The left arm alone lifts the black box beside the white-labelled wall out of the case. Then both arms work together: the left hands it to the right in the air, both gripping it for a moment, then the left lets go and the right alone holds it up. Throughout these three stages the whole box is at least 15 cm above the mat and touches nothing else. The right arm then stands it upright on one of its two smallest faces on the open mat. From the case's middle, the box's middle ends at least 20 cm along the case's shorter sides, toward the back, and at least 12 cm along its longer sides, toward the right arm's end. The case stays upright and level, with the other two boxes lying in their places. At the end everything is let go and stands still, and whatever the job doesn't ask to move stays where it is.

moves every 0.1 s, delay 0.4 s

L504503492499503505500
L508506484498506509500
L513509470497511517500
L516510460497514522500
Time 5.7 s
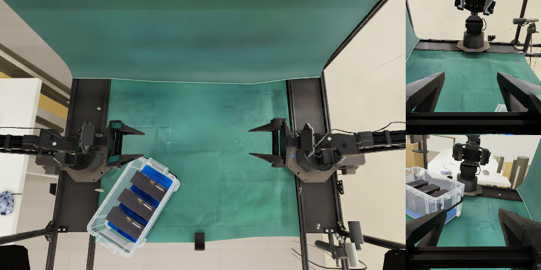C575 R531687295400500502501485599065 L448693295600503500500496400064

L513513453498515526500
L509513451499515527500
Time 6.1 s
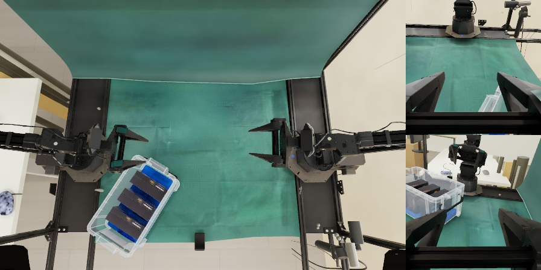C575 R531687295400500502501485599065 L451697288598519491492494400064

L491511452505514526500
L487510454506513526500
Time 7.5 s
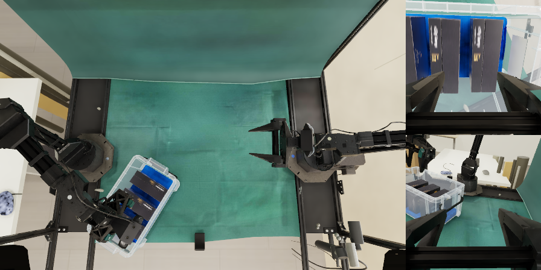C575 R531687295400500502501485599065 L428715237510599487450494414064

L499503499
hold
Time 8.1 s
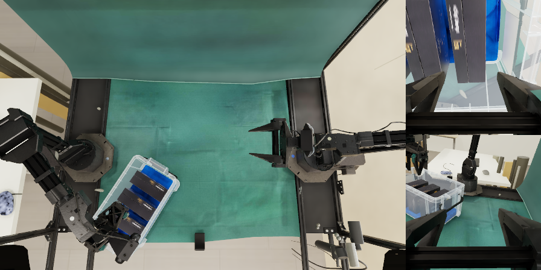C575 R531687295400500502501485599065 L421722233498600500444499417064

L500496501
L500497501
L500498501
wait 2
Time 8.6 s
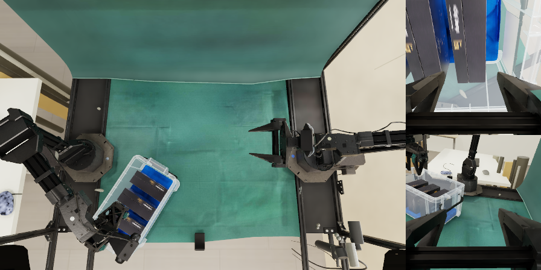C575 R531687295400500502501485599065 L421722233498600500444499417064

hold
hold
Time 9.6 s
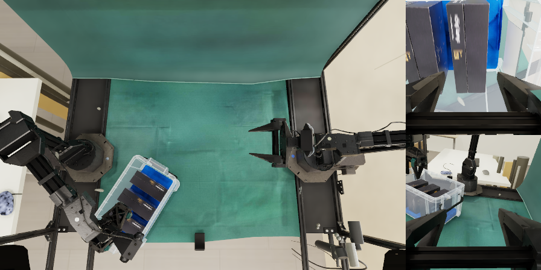C575 R531687295400500502501485599065 L423727232500600499447499415064

L502512501501499501494
L502512502501499501494
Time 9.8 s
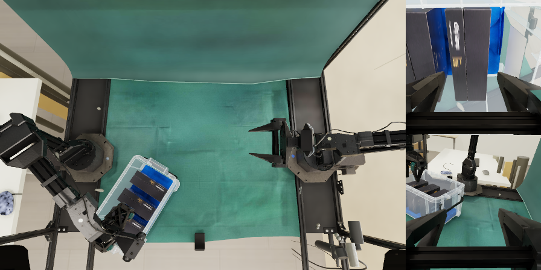C575 R531687295400500502501485599065 L424730232500600499447499415064

L502512501
L501512501
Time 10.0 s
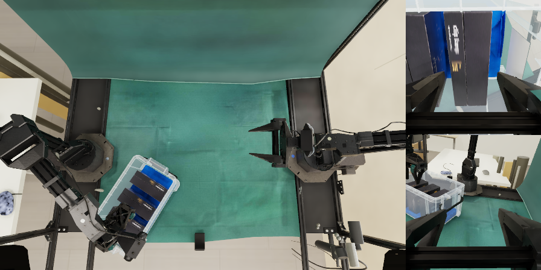C575 R531687295400500502501485599065 L424732231500600499447499415064

L501512501
L501510501
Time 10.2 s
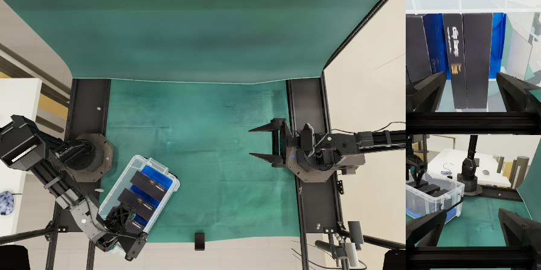C575 R531687295400500502501485599065 L424734231500600499447499415061

L501507501
L501505502
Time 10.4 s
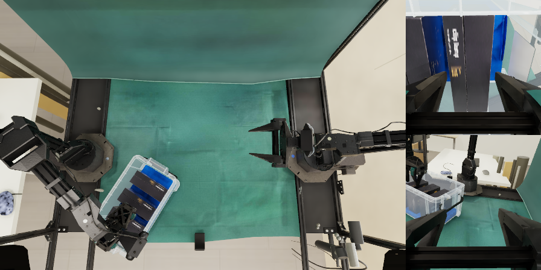C575 R531687295400500502501485599065 L424735231500600499448499415059

L501504502
L501504501
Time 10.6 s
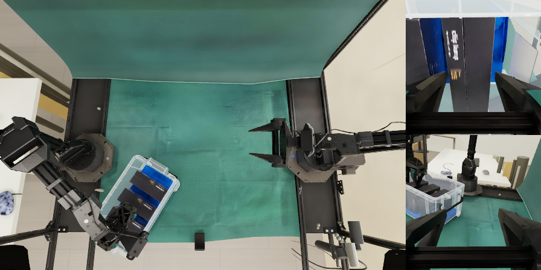C575 R531687295400500502501485599065 L424737231500600499448499415059

L501503501
L500502501
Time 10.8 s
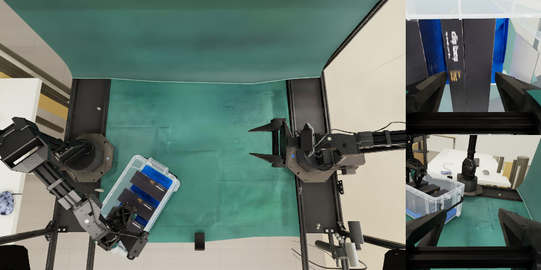C575 R531687295400500502501485599065 L424737231500600499448499415059

hold
hold
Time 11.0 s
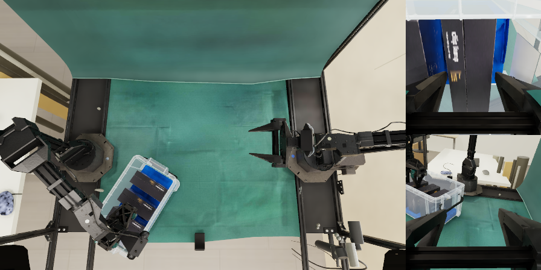C575 R531687295400500502501485599065 L424737232500600499448499415059

hold
hold
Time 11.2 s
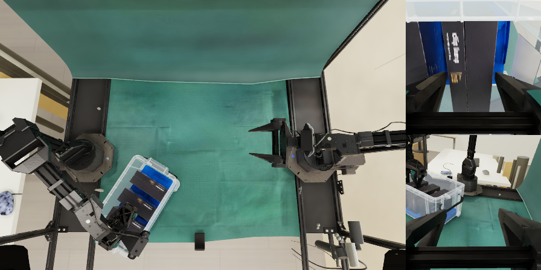C575 R531687295400500502501485599065 L424738232499600500448499415059

L500500500500500500460
L500500499500500500460
L500500500500500500460
L500500500500500500460
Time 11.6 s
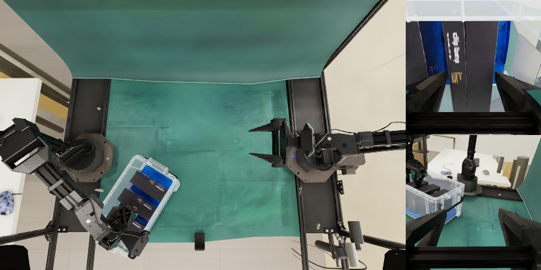C575 R531687295400500502501485599065 L424738232499600500448499414059

L500500500500500500460
L500495500
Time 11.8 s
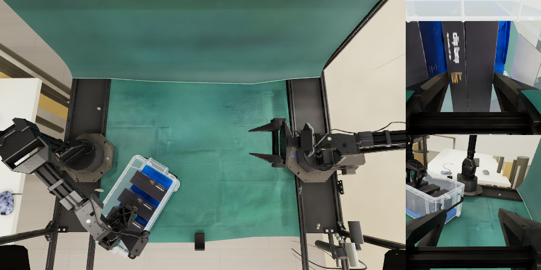C575 R531687295400500502501485599065 L424738232499600500448499414051

L500490500
L500476500
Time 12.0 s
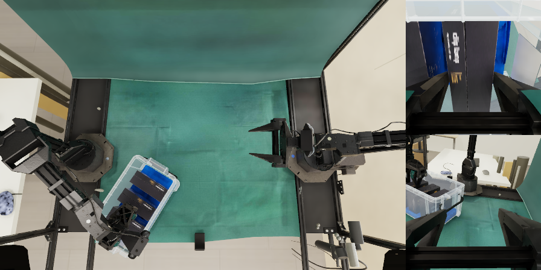C575 R531687295400500502501485599065 L424738232499600500448499414051

L501464499
L501448498
L500438498
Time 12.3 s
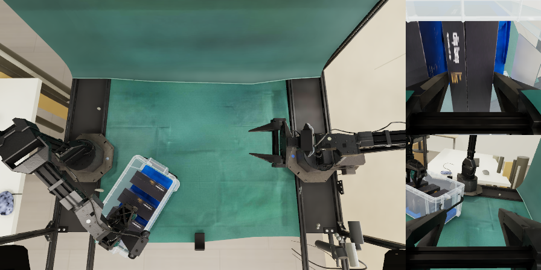C575 R531687295400500502501485599065 L424738232499600500448500414051

L500429498
L500424498
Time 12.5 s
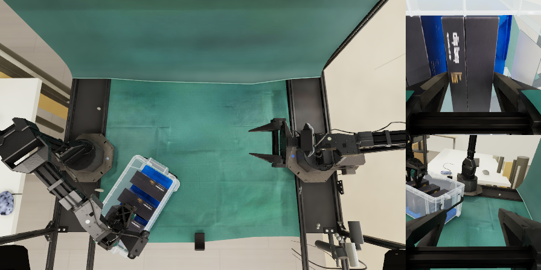C575 R531687295400500502501485599065 L424735233498600502448500415051

L505422499497499497490
L508422500496498496490
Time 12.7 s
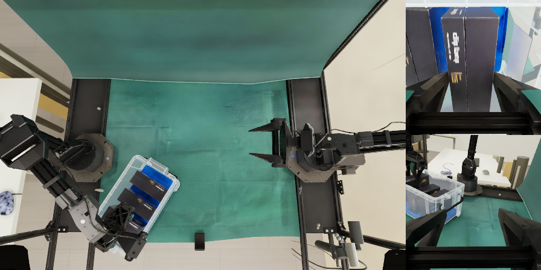C575 R531687295400500502501485599065 L424727233497600502448500415051

L527433506492493491490
L543443511489490486490
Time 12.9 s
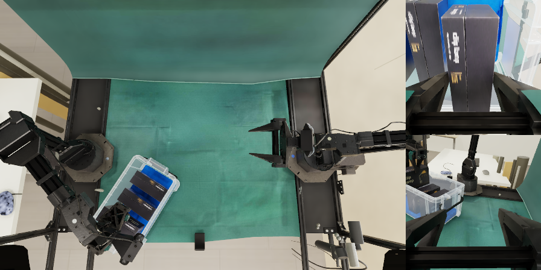C575 R531687295400500502501485599065 L424716232497600502448500415051

L558466521488486481490
L565481527487486478490
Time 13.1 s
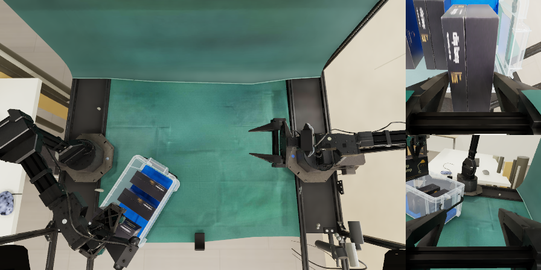C575 R531687295400500502501485599065 L424704232498600501448500414051

R496499500499500501500 L565492533488486476490
R492498499498500502500 L562498539490486476490
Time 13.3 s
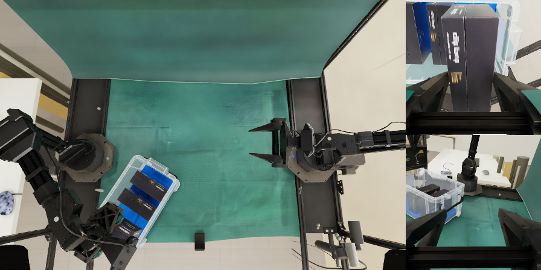C575 R531687295400500502501485599065 L429694233502600497452498412051

R485497498497500504500 L557498545492487475490
R479496497496499506500 L554496548493488474490
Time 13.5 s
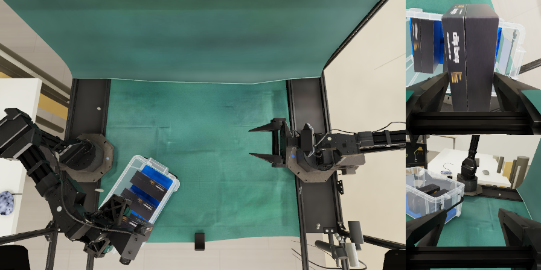C575 R531687295400500502501485599065 L439689236513599491460497408051

R476494496495498507500 L549493554495488473490
R475492495495498508500 L545490557496488473490
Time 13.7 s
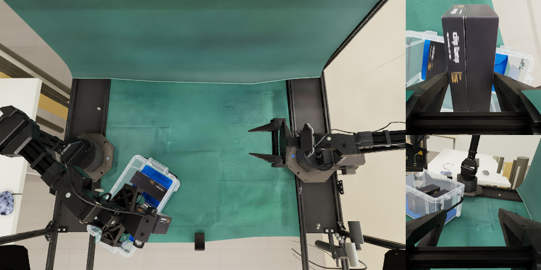C575 R531687295400500502502485599065 L451689242527595486468495405051

R475492495495498509500 L538487561499489472490
R476493494494498509500 L533485563500489472490
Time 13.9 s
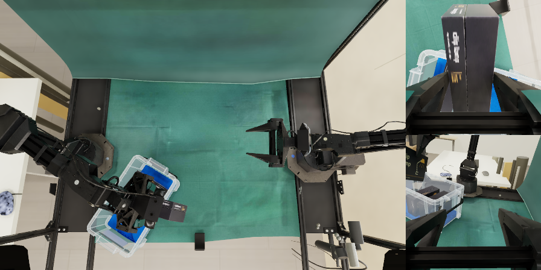C575 R528688295400499502502487599065 L461690250541590484476494403051

R478495493494498509500 L523485559502490475490
R479495493494497508500 L517484554502491477490
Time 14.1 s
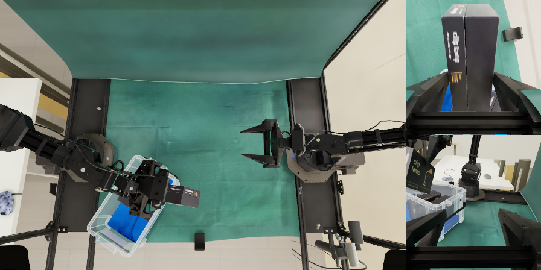C575 R524689294400496501502490600065 L470690259555582485483494402051

R484495494496497507500 L509485539503495482490
R488495496497498506500 L506487528503497486490
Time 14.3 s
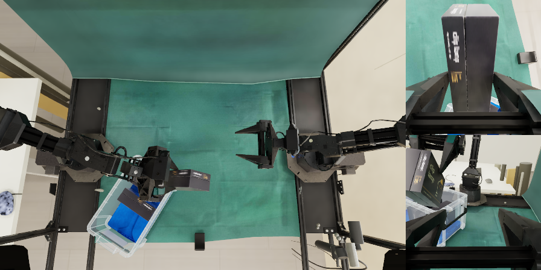C575 R520689294400492501502493600065 L477690270568573489490495401051

R494494497498499504500 L502490514502499492490
R497492498499500503500 L501492505501500495490
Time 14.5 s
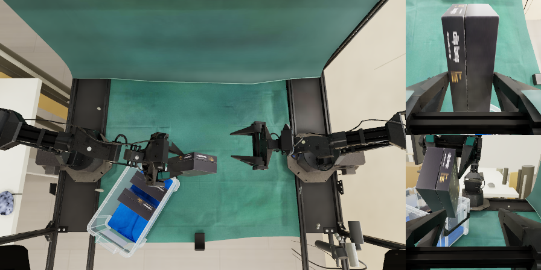C575 R516690293401488500501496600065 L481688280577563495497496400051

R498492498 L500493500501500497490
R498492497 L500493499
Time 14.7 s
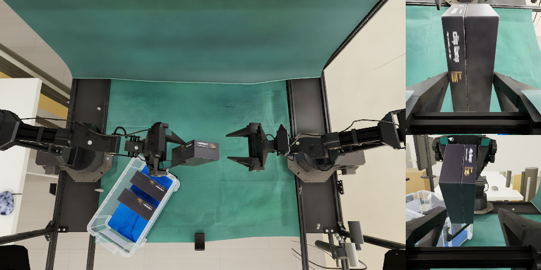C575 R514690292401486499499499600065 L482687288583556499500497400051

R499492497 L500493499501501497490
R499492498 L500493497
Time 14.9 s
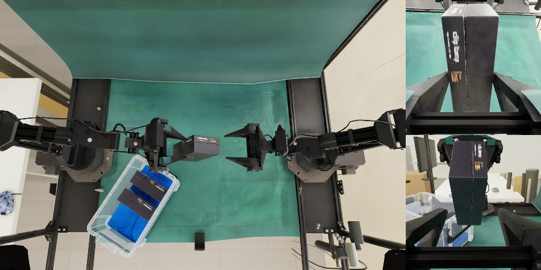C575 R513691292401484499499499600065 L483686290585553500501498400051

R500494498 L500494498
R500494499 L500497498
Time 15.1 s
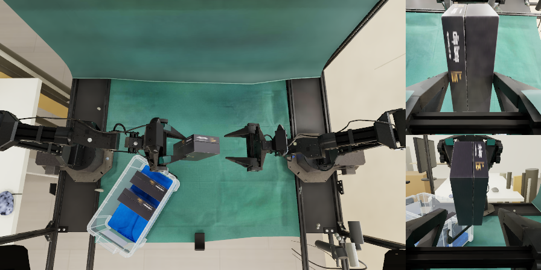C575 R513691292401484499499500600065 L483686290585553501502498400051

R500496499 L500498498
R500498500
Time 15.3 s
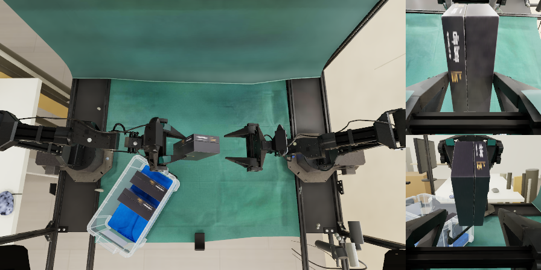C575 R513690292401484499499500600065 L483686291586552501502499400051

hold
hold
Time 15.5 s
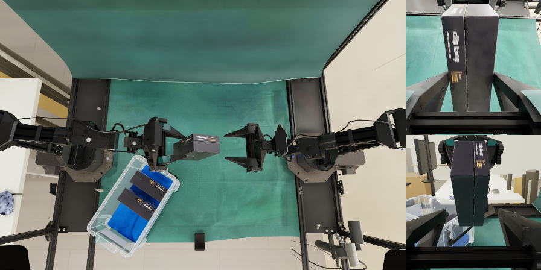C575 R512690292401483499499500600065 L483685290586551501502499400051

hold
R496502499
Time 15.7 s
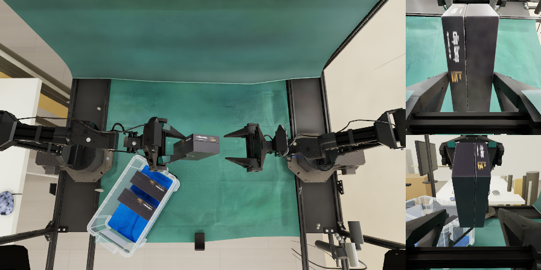C575 R512689292402483499499500600065 L483685290586551501501499400051

R492503498
R485502498
R480500498
R476499499
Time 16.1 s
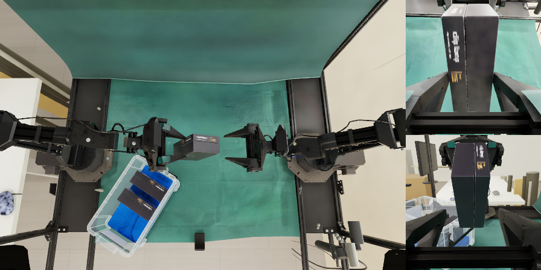C575 R512689292402482499499500600065 L483685290586550500501499400051

R474498499
R482499500
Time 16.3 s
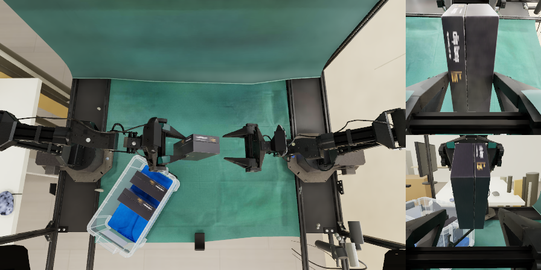C575 R511689291402482499499500600065 L483685290586550500501499400051

R484500500
R484500500
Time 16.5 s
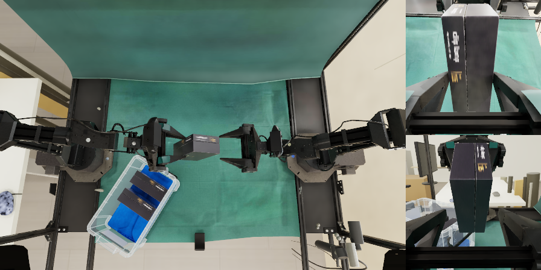C575 R507688291402482499499500600065 L483685290586550500501499400051

R484500501
R489500500
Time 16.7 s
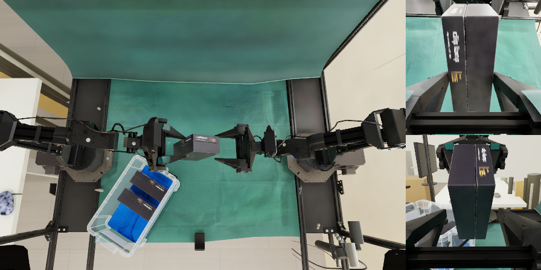C575 R503688291402482499499500600065 L483685290586550500501499400051

R491500501
R491501501
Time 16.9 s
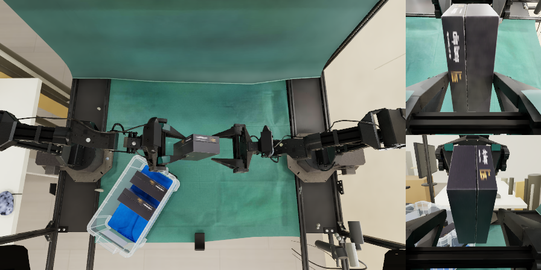C575 R501687291402482499499500600065 L483685290586550500501499400051

R491501501
R491501501
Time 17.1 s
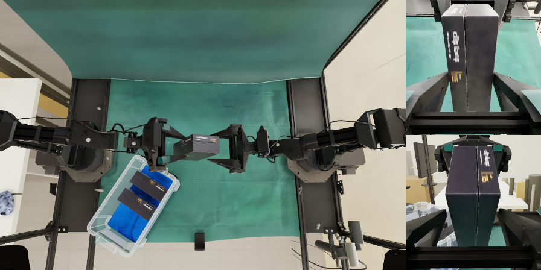C575 R498687291402482499499500600065 L483685290586550500501499400051

R493500501
R494501501
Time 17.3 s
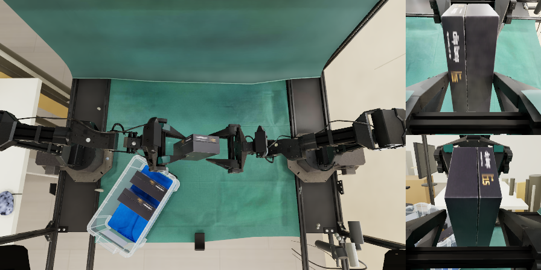C575 R497687290402482499499500600065 L483685290586550500501499400051

R495501502
R496502502
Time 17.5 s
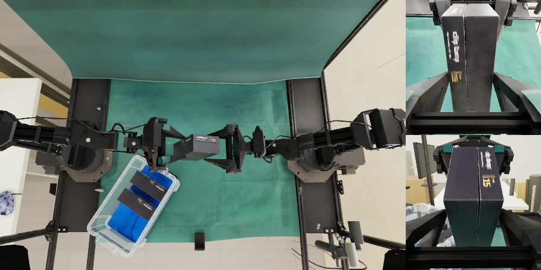C575 R495687290402482499499500600065 L483685290586550500501499400051

R498501502
R499501502499500500460
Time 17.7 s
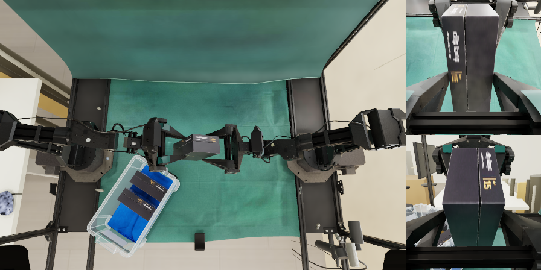C575 R494686290402482499499500600065 L483685290586550500501499400051

R499501502499500500460
R499501502499500500460
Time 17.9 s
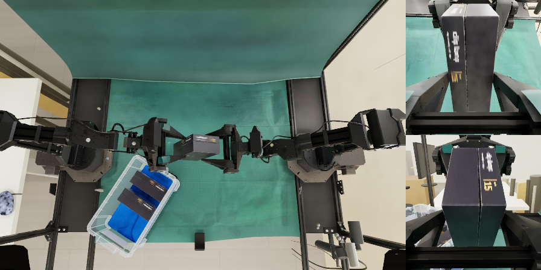C575 R493686290402482498498500600065 L483685290586550500501499400051

R499500501499500500460
R499501501499500500460
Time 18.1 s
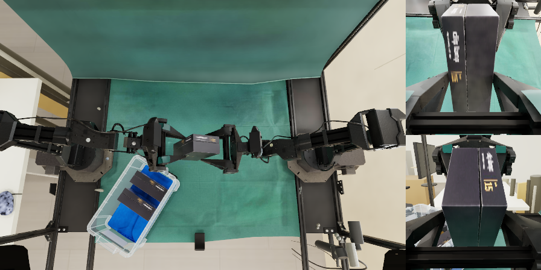C575 R493686290402482498498500600059 L483685290586550500501499400051

R499501501499500499460
hold
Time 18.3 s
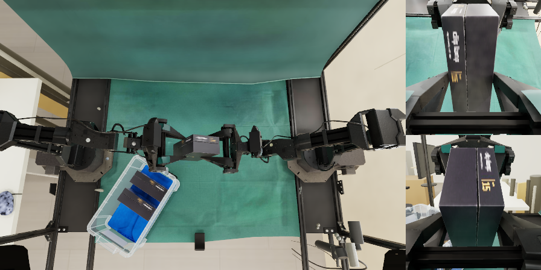C575 R493686290402482498498500600052 L483685290586551500501499400051

hold
hold
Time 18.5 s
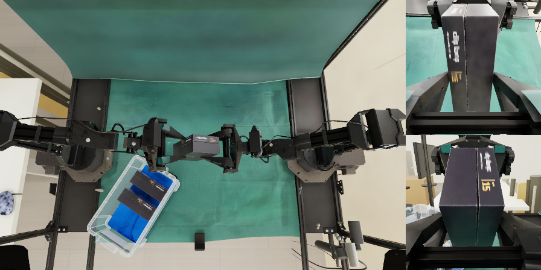C575 R493686290402482498498500600052 L483685290586551500501499400051

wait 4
L501499500500500500514
L501500500500500500514
L501500500500500500512
hold
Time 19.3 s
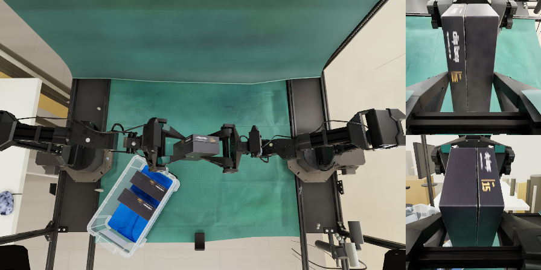C575 R493686291402482498498500600052 L483685290586551500501499400051

R501498501
R501498501
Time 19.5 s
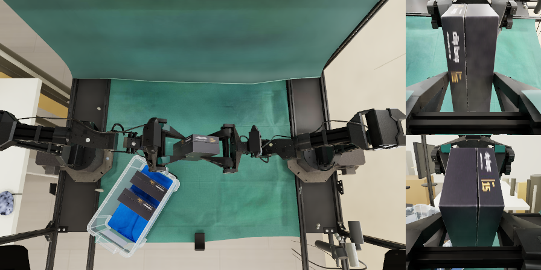C575 R493687291402482498498500600052 L483684290586551500501499400057

hold
hold
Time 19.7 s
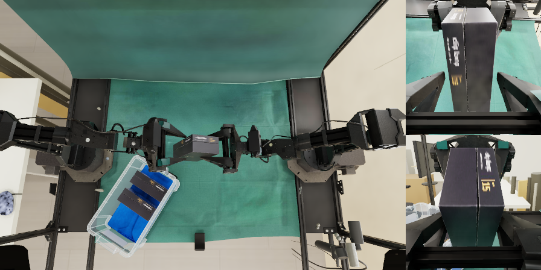C575 R493687291401483498498501600052 L483684290587550500501499400064

hold
L492497500
L483491500
L467481500
L456476499
R504500493501498499490 L455478498
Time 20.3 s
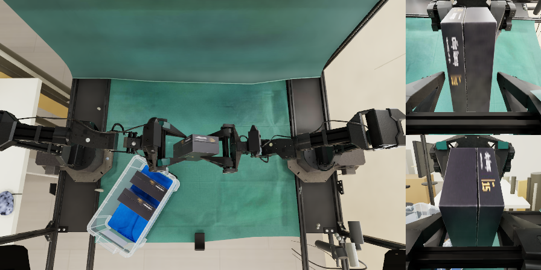C575 R493687291401483498498501600052 L483684290586551500501499400064

R509501485501496498490 L460483498
R519508470501492493490 L469489499
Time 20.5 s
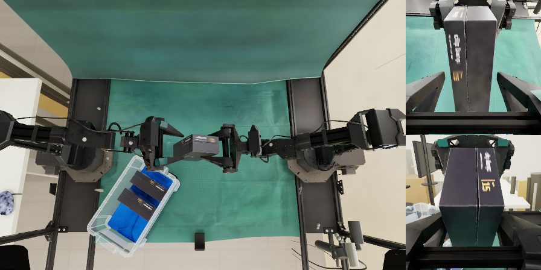C575 R493687291401483498498501600052 L480682290586551501502499400064

R527517456501488489490 L476493499
R533532450502485483490 L486499500
